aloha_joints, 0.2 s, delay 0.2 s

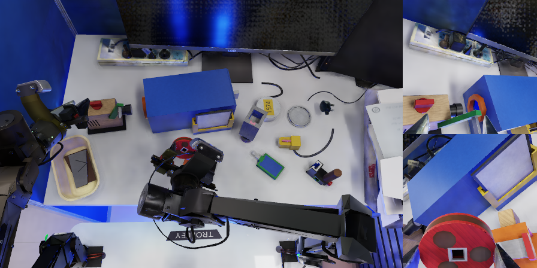R joints 77 97 73 -42 60 99, 230 16 174, 87 1 -49, -29 -81 -52, 61. L joints 4 53 44 -16 23 -19, 331 263 235, 85 -32 -42, -11 -88 45, 44. Camera 7 -2 856, 37 -3 -93, -2 -100 3
[0.077, 0.924, 0.772, -0.277, 0.400, -0.328, 0.51, 1.348, 1.697, 1.280, -0.734, 1.053, 1.734, 0.70]

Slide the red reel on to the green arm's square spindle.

[0.077, 0.924, 0.772, -0.277, 0.400, -0.328, 0.51, 1.387, 1.847, 1.314, -0.421, 1.205, 1.547, 0.24]
